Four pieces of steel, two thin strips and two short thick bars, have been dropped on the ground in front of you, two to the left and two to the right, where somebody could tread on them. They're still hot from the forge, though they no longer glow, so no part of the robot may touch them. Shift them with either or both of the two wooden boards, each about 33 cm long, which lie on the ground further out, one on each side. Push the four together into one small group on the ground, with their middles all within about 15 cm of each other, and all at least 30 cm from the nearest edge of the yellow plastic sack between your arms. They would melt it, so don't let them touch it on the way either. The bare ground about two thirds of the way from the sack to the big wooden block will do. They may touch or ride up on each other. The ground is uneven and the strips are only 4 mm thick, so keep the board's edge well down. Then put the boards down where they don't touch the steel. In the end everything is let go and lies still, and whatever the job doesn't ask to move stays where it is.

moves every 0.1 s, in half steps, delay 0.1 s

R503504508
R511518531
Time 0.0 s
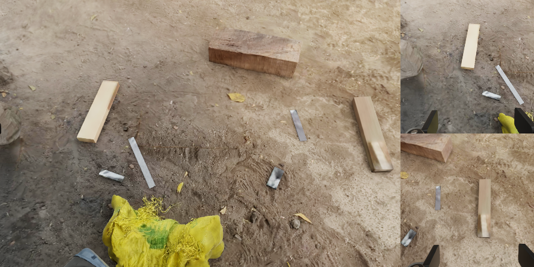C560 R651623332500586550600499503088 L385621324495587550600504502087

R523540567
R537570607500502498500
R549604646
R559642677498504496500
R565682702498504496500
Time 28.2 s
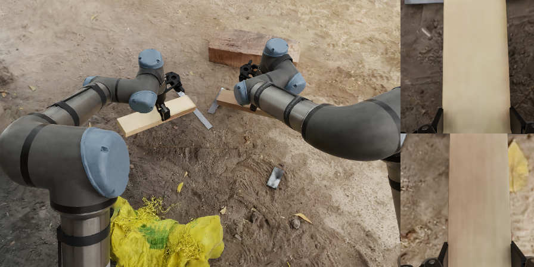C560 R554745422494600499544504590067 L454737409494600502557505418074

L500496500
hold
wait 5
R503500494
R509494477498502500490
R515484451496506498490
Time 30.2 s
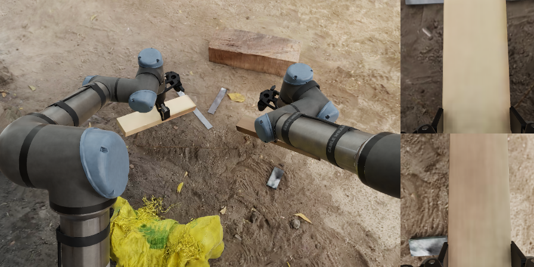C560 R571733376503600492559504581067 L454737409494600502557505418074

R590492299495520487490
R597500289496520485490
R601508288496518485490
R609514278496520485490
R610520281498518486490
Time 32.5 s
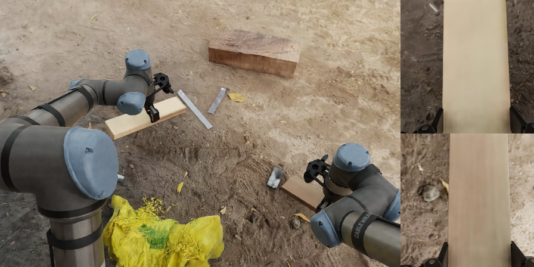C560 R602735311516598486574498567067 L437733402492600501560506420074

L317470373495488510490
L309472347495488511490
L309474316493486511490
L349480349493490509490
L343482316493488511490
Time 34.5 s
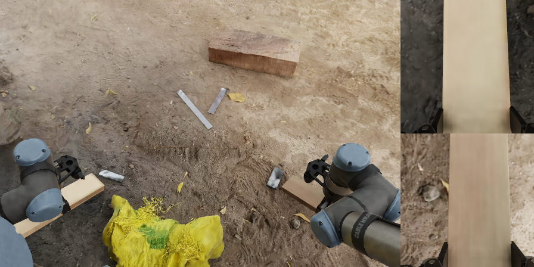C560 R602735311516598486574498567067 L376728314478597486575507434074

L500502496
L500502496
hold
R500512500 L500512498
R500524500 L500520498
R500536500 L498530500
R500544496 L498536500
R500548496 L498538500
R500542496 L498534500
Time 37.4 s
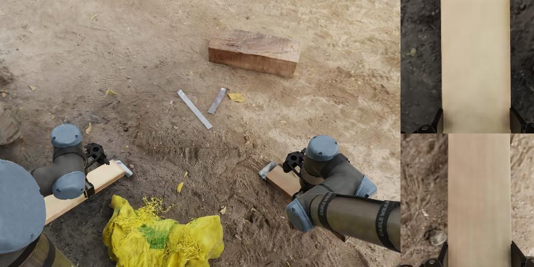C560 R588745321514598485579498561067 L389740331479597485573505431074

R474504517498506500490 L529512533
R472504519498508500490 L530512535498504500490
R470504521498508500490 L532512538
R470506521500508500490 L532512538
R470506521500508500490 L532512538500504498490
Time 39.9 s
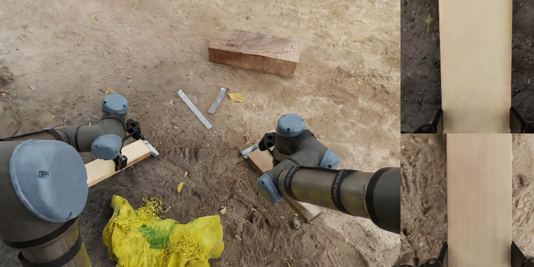C560 R569748339511598483588498548067 L411743357472594480567505426074

R483504524500504500490 L529498527495502506490
R483506526 L531498530495502506490
R481506528 L535496532495502506490
R481506530 L535496532495502508490
R481506530498502500490 L537496532493502507490
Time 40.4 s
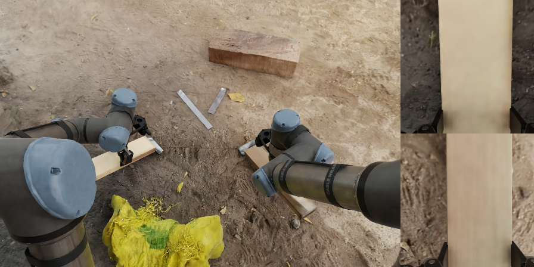C560 R566748343511598482588498547067 L416742362469592478566505425074

R481506530 L537496532493502507490
R481506530498504502490 L537496534493502507490
R485506525 L529498525495502506490
R487506525 L529498525495502506490
R487506525 L529498525495502506490
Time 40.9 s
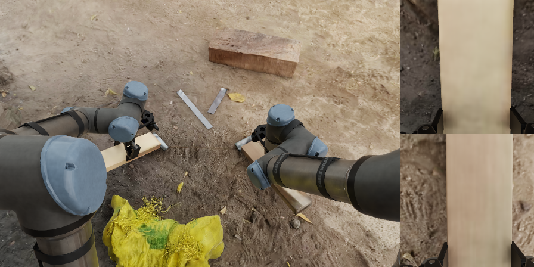C560 R563749348510598482589499546067 L421741367465591476565505425074

R487506529 L533498528495502506490
R485506531 L535498530495502506490
R484506533 L537496532495502506490
R484506533 L537496532495502508490
R484506533 L537496532495502508490
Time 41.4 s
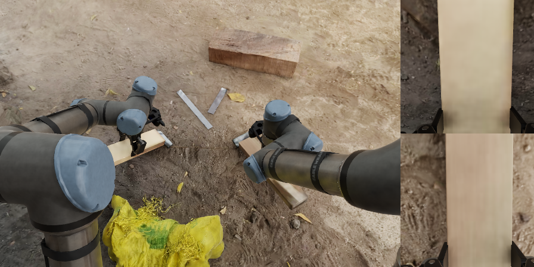C560 R561749352510598482589500545067 L425740371462589475565506424074

R484506533 L539496532495502508490
R489504525 L529498525495502506490
R489504525 L530498523495502506490
R489504527 L532498524495502506490
R489506529500498500490 L533498526495502506490
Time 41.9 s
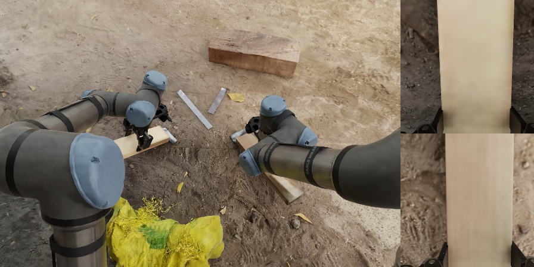C560 R558750357510598481589500545067 L430740376459587473564506423074

R489506531 L537498528495502506490
R488506533 L537496530495502508490
R488506533498498502490 L539496530495502508490
R488506535 L539496532495502508490
R488506535 L539496532495502508490
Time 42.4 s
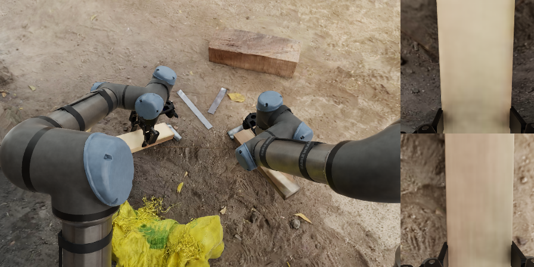C560 R556750362510598481589500546067 L435739380456585472563506422074

R489504527 L530498523495502506490
R491504527500498500490 L530498523495502506490
R491504527 L532498524495502506490
R491506529500496500490 L535498526495500506490
R490506533 L537498528495500506490
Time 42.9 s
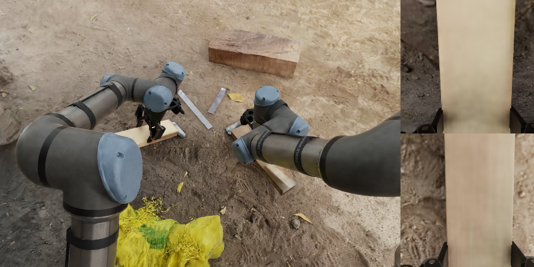C560 R554750366509598481588501547067 L440738385453583470562507422074

R490506533 L539498528495500508490
R488506535500496500490 L539496528495502508490
R488506535 L539496528495502508490
R488504535498496500490 L539496528495502508490
R493504527 L532498522495502506490
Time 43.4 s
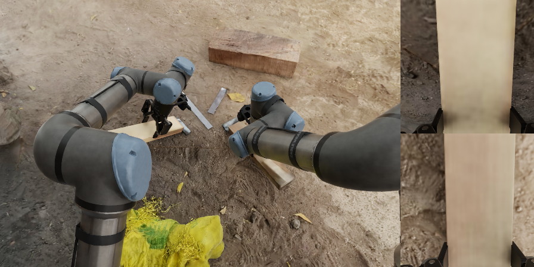C560 R552751371509598481588501548067 L445737389450581469561507421074

R493504527498496500490 L532498522495502506490
R493504527500496500490 L532498524495502506490
R493506531500494500490 L535498526495502506490
R492506533500494500490 L537498528495502508490
R492506535500494500490 L539496528495502508490
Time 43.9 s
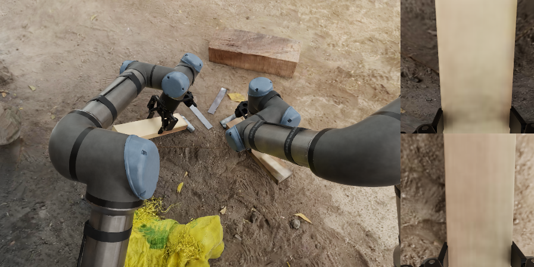C560 R551751375509598481587501550067 L449736393448579467560507421074

R490506535500494500490 L539496528495502508490
R490506535 L539496528495500508490
R490504535500494500490 L539496528495500508490
R493504527 L532498522495500506490
R493504527 L532498520495500506490
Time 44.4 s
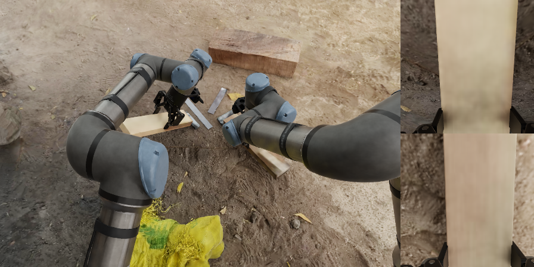C560 R549752380510598482585501553067 L455735397445576466560507420074

R493504527498494500490 L532500522495502506490
R493506531498494500490 L536498524495502506490
R492506533498494500490 L537498526495502506490
R492506533500494500490 L539498526495502506490
R492506533500494500490 L538498524495502506490
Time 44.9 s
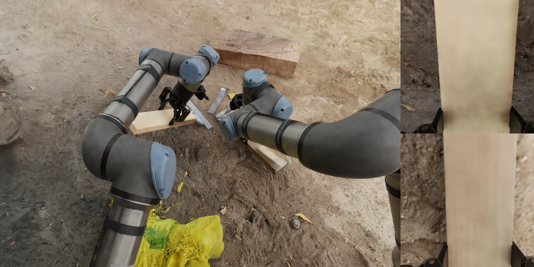C560 R548752385510598481583502555067 L460734402443574464559507420074

R493506531500494500490 L536498522495500506490
R493504529 L534500520495500506490
R493504527500494500490 L529500513500504502490
R496504520 L519502506
R499504512 L512504501
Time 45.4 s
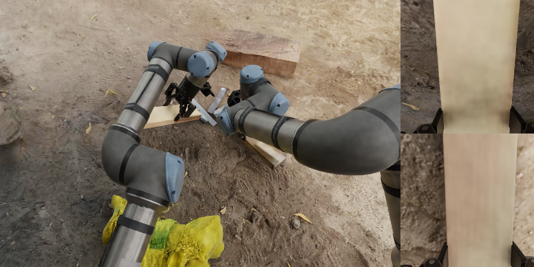C560 R546752389510598482582502557067 L464734405441572464558507419074

R499504506 L508504499
R502504502 L506504497
R502504502 L504504496
R502504500 L502504496
L502502496
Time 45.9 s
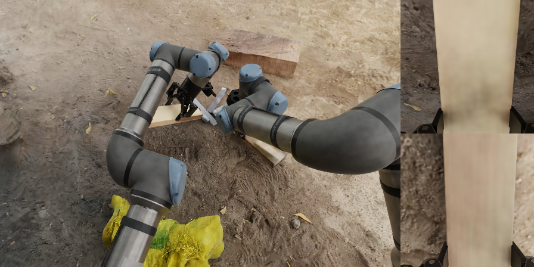C560 R546752391511598482581502558067 L466734406440572465557508418074

hold
hold
hold
hold
hold
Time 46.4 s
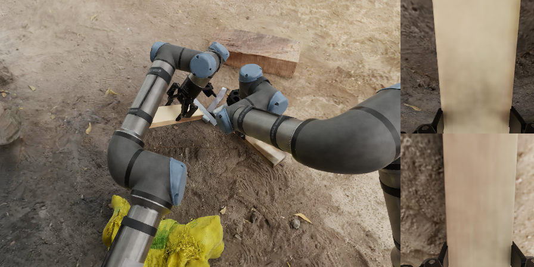C560 R546753391511598482581502558067 L466734405440572465557508418074

hold
hold
hold
L500496502
L500496502
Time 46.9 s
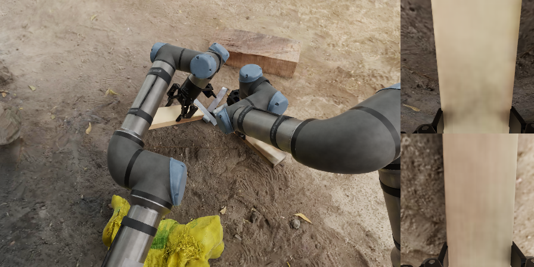C560 R546753391511598482581502558067 L466735405440572465557507418074

R500498498 L495490493498500502490
R502496496 L488486483492498503490
R505496494 L483484472487498505490
R505494492 L478486465483498506490
R505492492 L476482465483498506490
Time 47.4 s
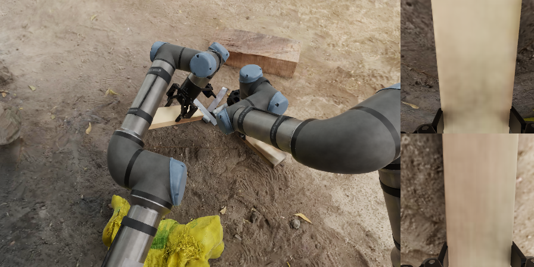C560 R547753390511598482581502558067 L465733403440570462557505418074

R505490492 L477478467483498506490
R505490494 L479478470485500506490
R505490494 L480482476487500505490
R505490494 L482484478489500505490
R505490492 L482484480489500505490
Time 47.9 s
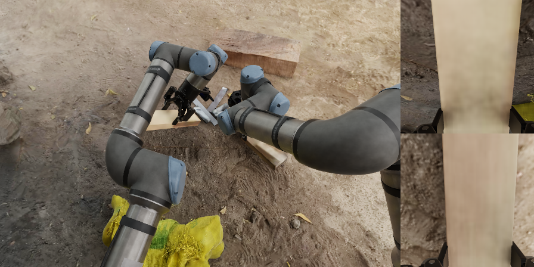C560 R548752389511598482581502558067 L462731398438565456558500418074

R505490492 L482486482492498503490
R505490492 L484486482492498503490
R505490492 L484488484494498503490
R505490492 L486490484494500501490
R505490494 L487490487
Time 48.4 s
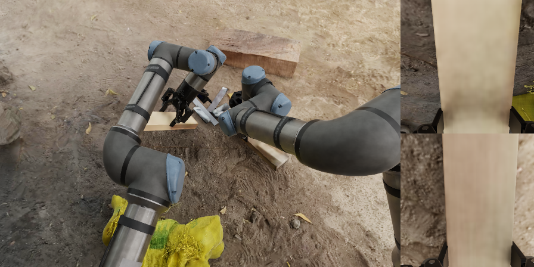C560 R548752388511598482581502558067 L460729395437562453558498419074

R505490494 L489496491500500500490
R505492494 L490500495502500498490
R502492496 L492504497506500499490
R502492496 L494506499508500499490
R502492496 L494508501508500497490
